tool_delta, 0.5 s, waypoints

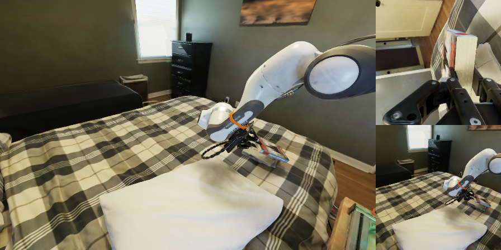R 392 469 609, 92 38 -10, -37 93 6, 24. Camera 710, 3 52 86, 100 -5 0

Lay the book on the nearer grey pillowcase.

R418514556515448479476
